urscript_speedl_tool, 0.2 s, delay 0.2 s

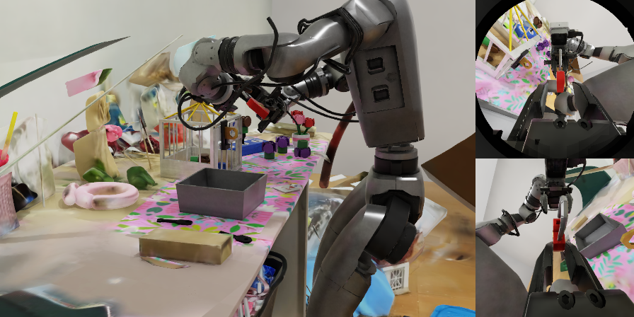R 55 204 1236, -23 -12 -96, -61 79 5, 16. L 7 171 1182, 46 33 82, 64 -77 -5, 39. Camera 368, 0 24 97, 100 0 0

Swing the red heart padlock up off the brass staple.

speedl(in_tool([0.000, 0.000, 0.000, 0.00, 0.00, 0.00]), a=5) # right
rq_move(255) # right
speedl(in_tool([-0.013, 0.001, 0.059, -0.04, -0.02, -0.10]), a=5) # left
rq_move(130) # left
